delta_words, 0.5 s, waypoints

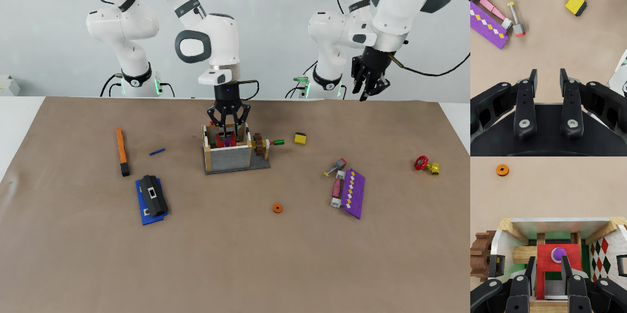R 8 733 645, 11 87 -49, -99 3 -16, 32. L 390 600 694, 1 100 0, -36 0 93, 33. Camera 853, 2 80 60, 100 -3 0

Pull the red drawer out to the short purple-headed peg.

R left 26 up 38 away 81 tipaway 3 tipleft 2 open 4 L right 0 tipaway 0
